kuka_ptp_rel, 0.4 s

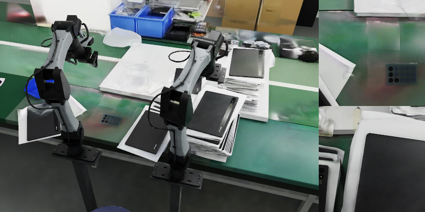R joints -14 78 99 -83 -6 -11, 283 -278 302, 48 0 -88, -1 -100 0, 98. L joints 12 78 97 -84 6 10, 276 272 292, 44 -1 -90, 1 -100 2, 98. Camera -739 -362 1007, 74 21 -64, 27 -96 0

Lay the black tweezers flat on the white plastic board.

R: PTP_REL {A1 17.27, A2 -10.61, A3 -19.80, A4 14.98, A5 13.21, A6 23.07}
R: GRIP(61.9)
